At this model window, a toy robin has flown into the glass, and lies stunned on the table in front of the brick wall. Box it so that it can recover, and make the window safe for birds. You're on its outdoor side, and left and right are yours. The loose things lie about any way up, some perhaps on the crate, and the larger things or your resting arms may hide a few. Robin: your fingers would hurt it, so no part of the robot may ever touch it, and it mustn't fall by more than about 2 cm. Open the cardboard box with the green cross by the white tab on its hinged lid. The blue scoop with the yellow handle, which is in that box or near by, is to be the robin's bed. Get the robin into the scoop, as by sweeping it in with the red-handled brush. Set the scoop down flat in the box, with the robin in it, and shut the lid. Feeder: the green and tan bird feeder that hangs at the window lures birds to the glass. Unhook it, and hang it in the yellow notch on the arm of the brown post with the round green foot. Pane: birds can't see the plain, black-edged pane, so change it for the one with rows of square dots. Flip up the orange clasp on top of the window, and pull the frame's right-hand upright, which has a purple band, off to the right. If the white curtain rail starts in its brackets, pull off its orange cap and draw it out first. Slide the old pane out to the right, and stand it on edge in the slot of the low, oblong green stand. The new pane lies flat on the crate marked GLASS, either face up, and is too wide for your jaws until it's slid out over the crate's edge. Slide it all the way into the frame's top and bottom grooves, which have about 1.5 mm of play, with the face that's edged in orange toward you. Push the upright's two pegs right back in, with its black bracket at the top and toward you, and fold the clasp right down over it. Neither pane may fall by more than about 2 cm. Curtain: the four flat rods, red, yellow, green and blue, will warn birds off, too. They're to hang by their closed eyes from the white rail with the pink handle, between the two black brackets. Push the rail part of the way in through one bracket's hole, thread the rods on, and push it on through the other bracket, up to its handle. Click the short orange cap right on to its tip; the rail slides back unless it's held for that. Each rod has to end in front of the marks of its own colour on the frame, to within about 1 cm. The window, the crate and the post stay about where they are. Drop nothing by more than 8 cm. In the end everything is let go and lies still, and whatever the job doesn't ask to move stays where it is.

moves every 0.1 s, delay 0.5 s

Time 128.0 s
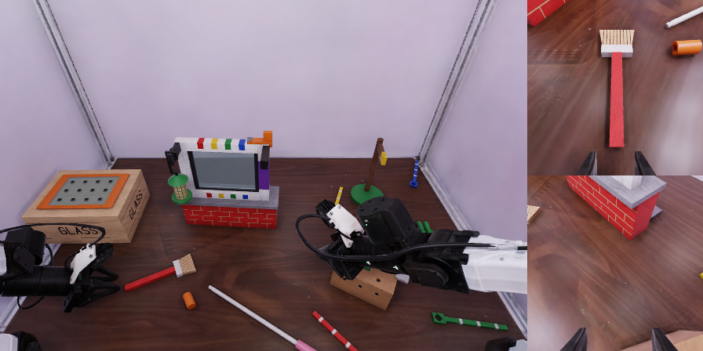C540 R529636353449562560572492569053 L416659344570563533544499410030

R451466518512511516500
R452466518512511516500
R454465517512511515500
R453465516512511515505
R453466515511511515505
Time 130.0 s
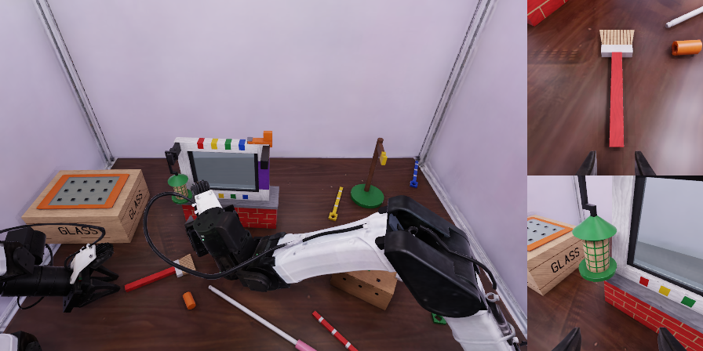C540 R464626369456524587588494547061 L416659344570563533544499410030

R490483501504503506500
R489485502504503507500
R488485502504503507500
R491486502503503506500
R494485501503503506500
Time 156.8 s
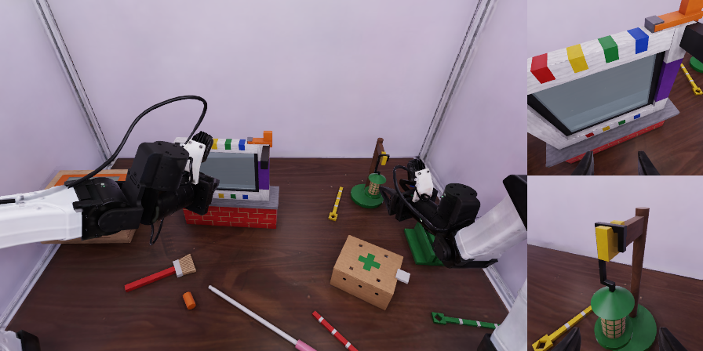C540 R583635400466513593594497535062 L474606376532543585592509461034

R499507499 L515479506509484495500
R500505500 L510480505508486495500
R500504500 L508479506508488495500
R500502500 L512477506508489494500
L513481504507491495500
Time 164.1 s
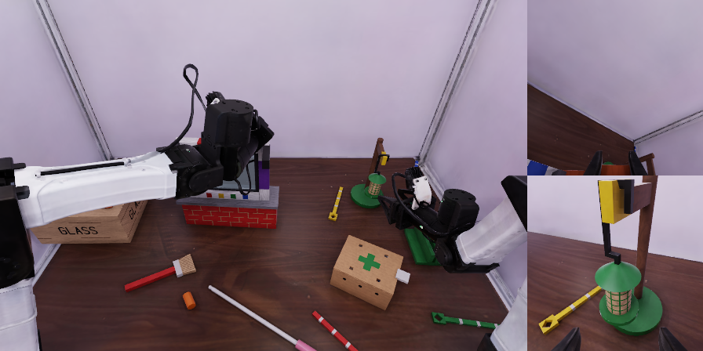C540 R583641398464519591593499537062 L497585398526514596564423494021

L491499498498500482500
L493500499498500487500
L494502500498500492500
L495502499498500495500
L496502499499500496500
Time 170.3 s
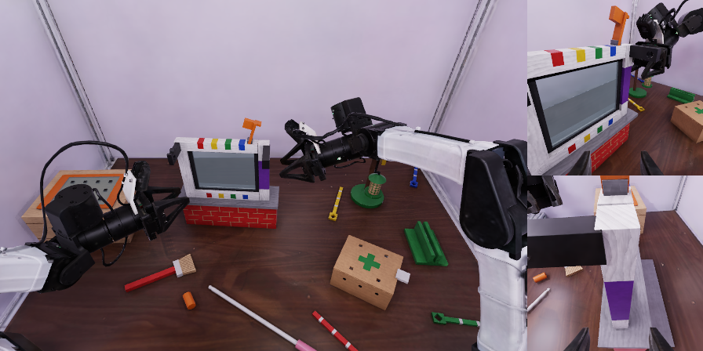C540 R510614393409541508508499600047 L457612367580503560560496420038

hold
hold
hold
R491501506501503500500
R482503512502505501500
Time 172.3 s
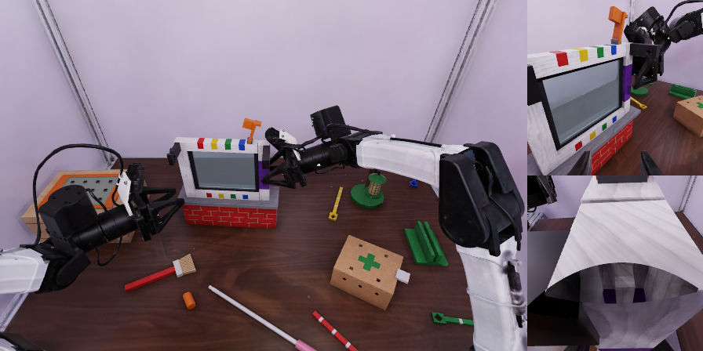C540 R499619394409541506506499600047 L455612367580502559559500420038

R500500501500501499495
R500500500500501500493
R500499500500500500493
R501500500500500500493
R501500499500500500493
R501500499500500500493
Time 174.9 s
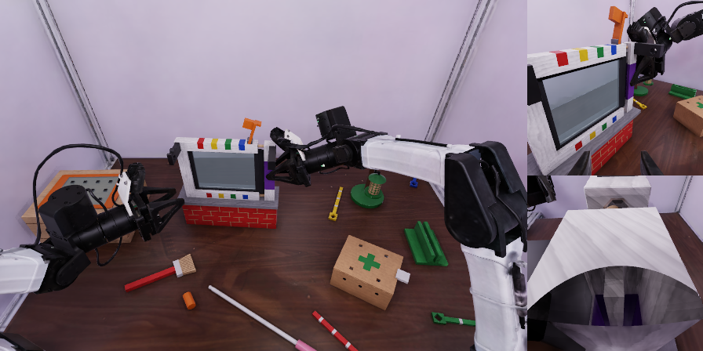C540 R503619394409540507507497600022 L455612367580502559559500420038

R516502497497501499500
R513501497497501499500
R512501497497501498500
R510501496497501498500
R509501496497500498500
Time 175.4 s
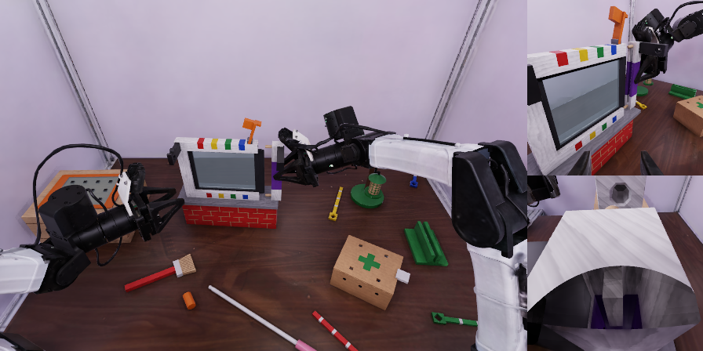C540 R507619394409540507506496600022 L455612367580502559559500420038

R509501496497500498500
R509501496497500498500
R508501497497501499500
R506501497
R502501497
R500501498
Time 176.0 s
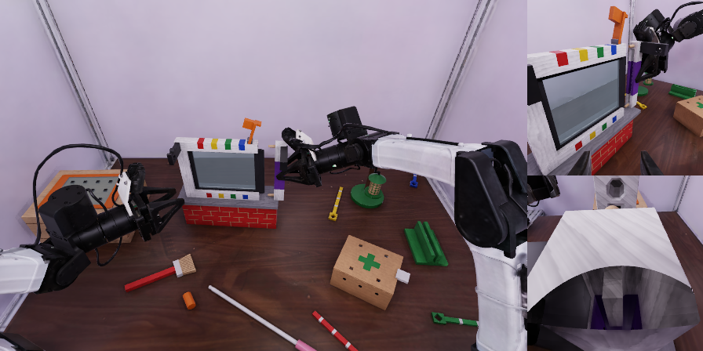C540 R508619394409540508507497600022 L455612367580502559559500420038

R498500499
R497497500
R497496500
R497496501
R497496501
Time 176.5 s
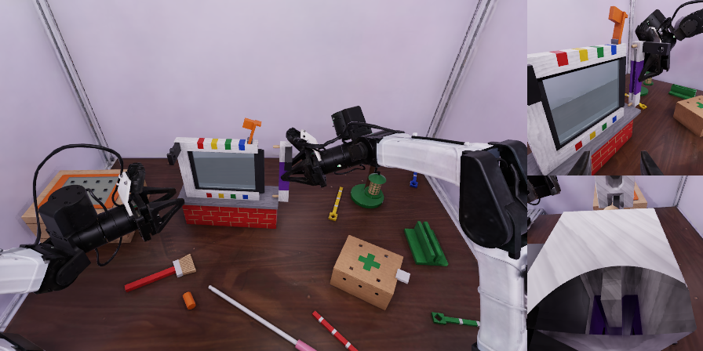C540 R511620393410542507508500600022 L455612367580502559559500420038

R497496501
R498496501
R498497501
R499497501
R499498501
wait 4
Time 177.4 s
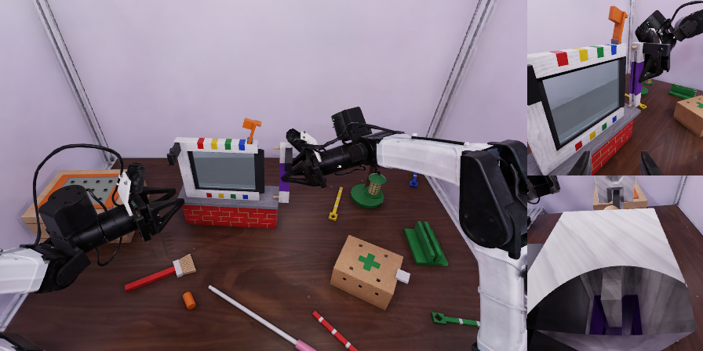C540 R511620393409542508508499600022 L455612367580502559559500420038

R501502497503501492490
R501504495506502485490
R504501492509503479490
R505498489510503476490
R508496487510503475490
R510494487511503475490
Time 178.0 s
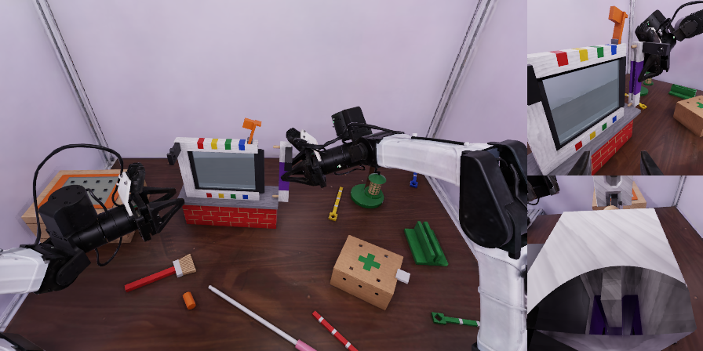C540 R511620393409541508508499600022 L455612367580502559559500420038

R510492487512502475490
R509491488514501476490
R509493489514500477490
R510497491515499477490
R512510490513498476490
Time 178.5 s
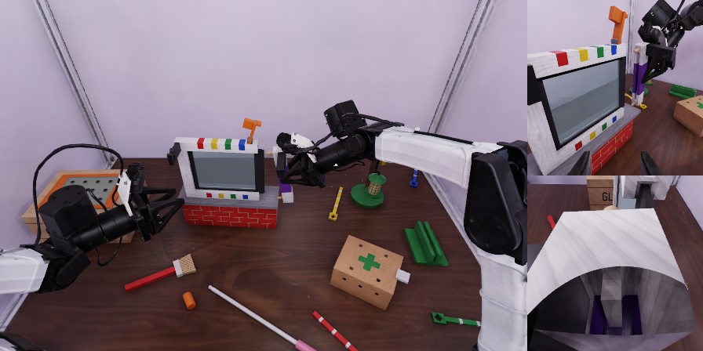C540 R511620390421560515510487599022 L455612367580502559559500420038

R515521488511498475490
R515524488511497475490
R517526488510497474490
R517526489510497474490
R517525489511497474490
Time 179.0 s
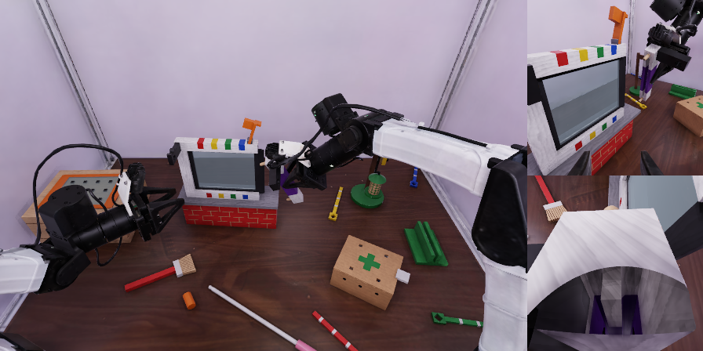C540 R512620385439575524504472596022 L455612367580502559559500420038

R517526490511497474490
R516526490511497474490
R514526492512498475490
R514529494512498474490
R514529494512498474490
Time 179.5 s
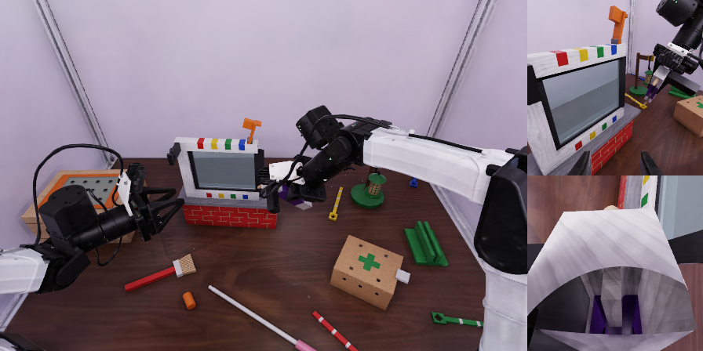C540 R514628381458585531492462592022 L455612367580502559559500420038

R513526496512498475490
R513528496512498475490
R514531495512498474490
R514534494511497473490
R513536493511497473490
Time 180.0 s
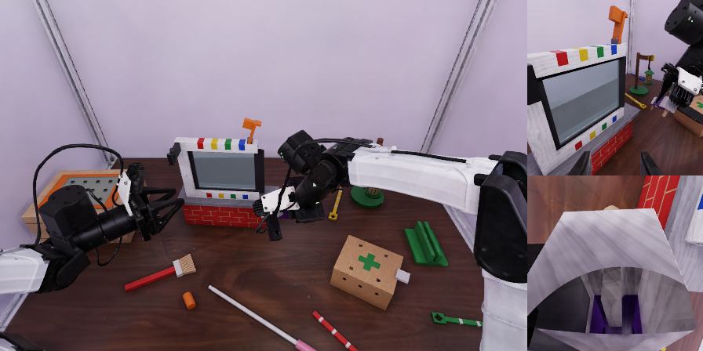C540 R516637375479590539477457587022 L455612367580502559559500420038

R511534494510497475490
R509533494509497477490
R507532496507498482490
R506531498506498486490
R506529500504498489490
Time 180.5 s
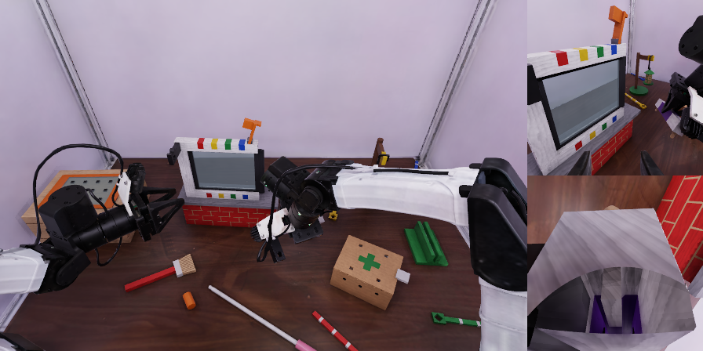C540 R518645370498587548463454581022 L455612367580502559559500420038

R508525501503499490490
R509521502502500491490
R512520501501500490490
R513519501501500490490
R515519500500500490490
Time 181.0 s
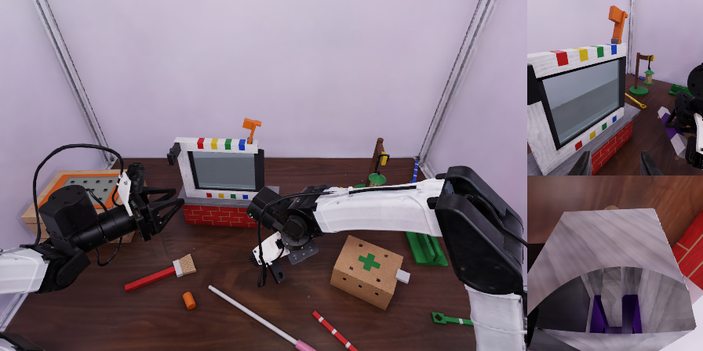C540 R518653367507585553455455577022 L455612367580502559559500420038

R516519500499500489490
R517519500499501489490
R515517500499500490490
R515516500499500490490
R514515500499500490490
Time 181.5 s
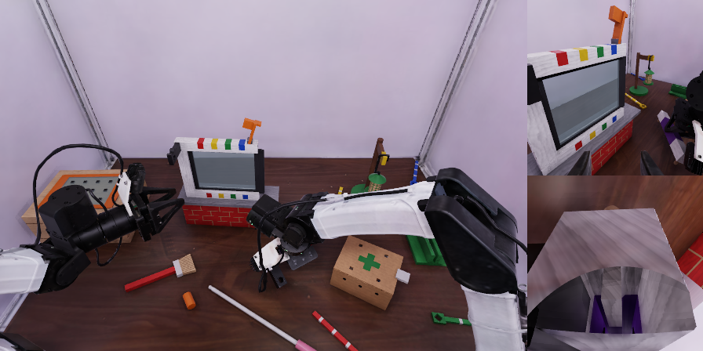C540 R518657367507584553454455577022 L455612367580502559559500420038

R512513500500500491490
R512513501500500491490
R512513501500500491490
R511512501500500491490
R510507500500500493490
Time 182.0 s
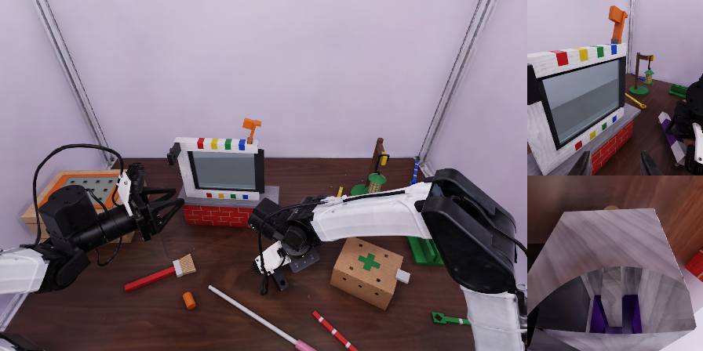C540 R519658366509585552454457577022 L455612367580502559559500420038

R508502500500500495490
R506501499499500497490
R504501499
R502500499
hold
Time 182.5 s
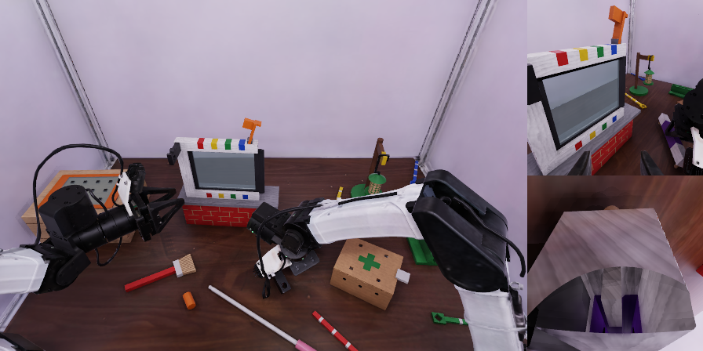C540 R520661366512584553451459577022 L455612367580502559559500420038

hold
hold
hold
hold
R499500501500500501516
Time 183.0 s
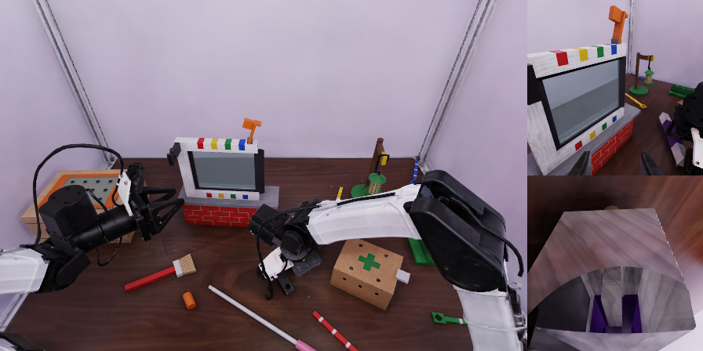C540 R522662366515584552450461577022 L455612367580502559559500420038

R499499501500500501516
R499500501500500501513
hold
R498500500
R498500500
R497483490499501502500
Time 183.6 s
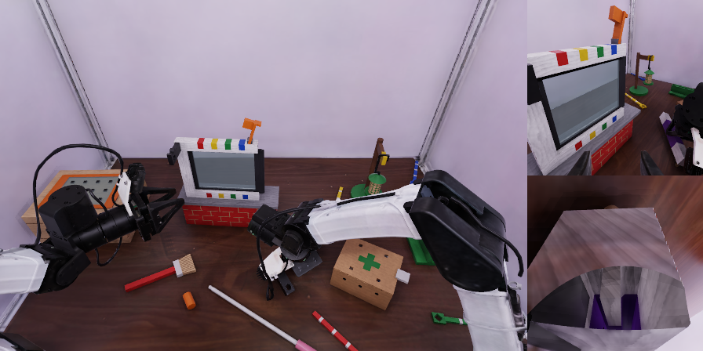C540 R522662366516584552450462577036 L455612367580502559559500420038

R495466481497503503500
R483458480497500510500
R468450484497498519500
R466451494495497527500
R472458503493498529500
R481469506489499529500
R486476509488499529500
R485475509488497530500
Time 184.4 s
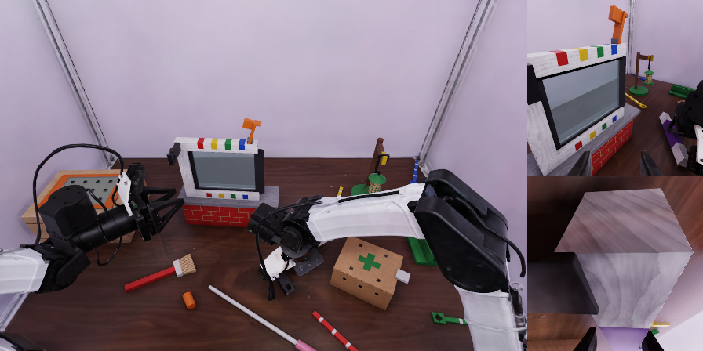C540 R522658364517585550451464579037 L455612367580502559559500420038

R482474506489495531500
R479471505489494533500
R478468506490495534500
R477466507490495535500
R477464508490495535500
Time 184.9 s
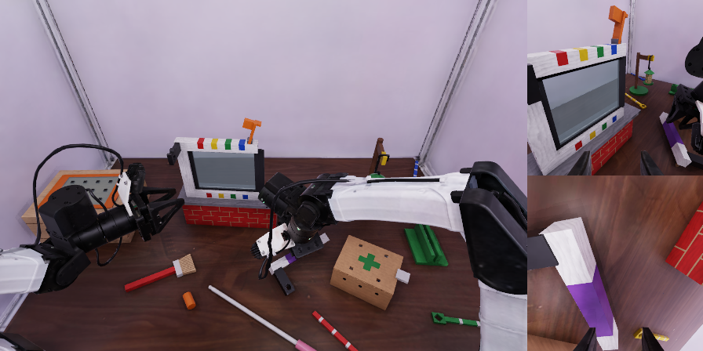C540 R518648367491591541465459584037 L455612367580502559559500420038

R477465508490495535500
R477466507489496535500
R477466507489496535500
R477467507489496535500
R478466508489496535500
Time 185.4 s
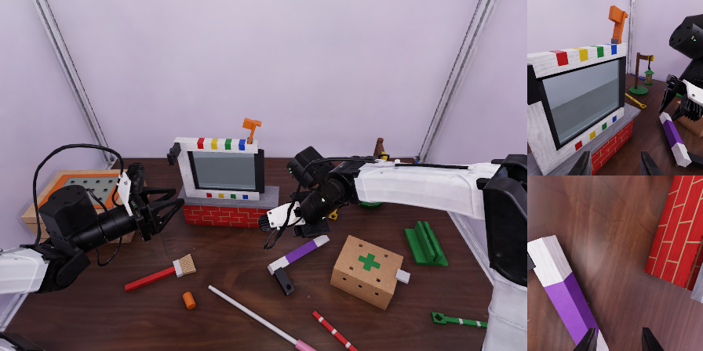C540 R516642372462588529478461589037 L455612367580502559559500420038

R479467509489495535500
R481467509488495534500
R482469509488494534500
R483468508488494534500
R484466508489494534500
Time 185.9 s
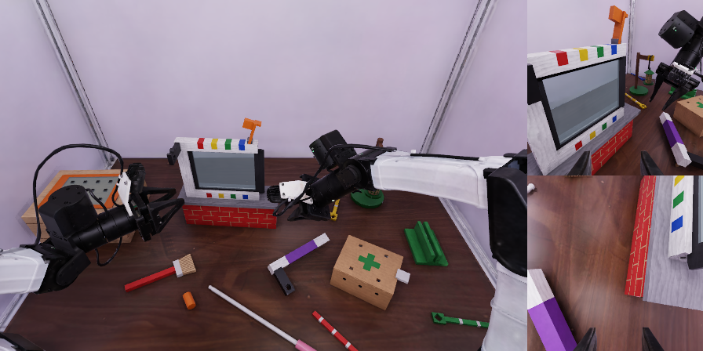C540 R514635379435573522493466594037 L455612367580502559559500420038

R485464508490493534500
R486462508491493534500
R489461507491493534500
R491461506492493533500
R493468504492493529500
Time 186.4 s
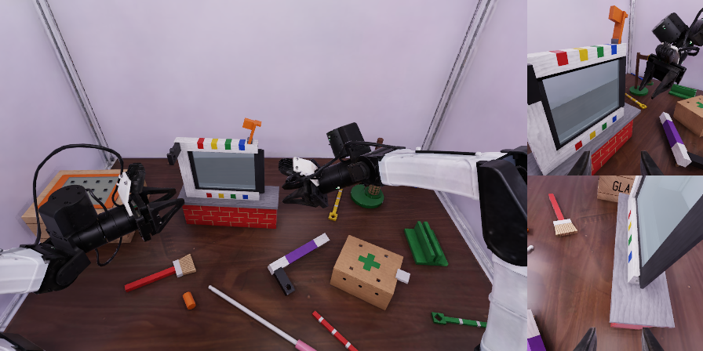C540 R511628386416552517504475597037 L455612367580502559559500420038

R495475503492493526500
R494486500493494519500
R494494499495495514500
R494497497497496509500
R492495494499496506500
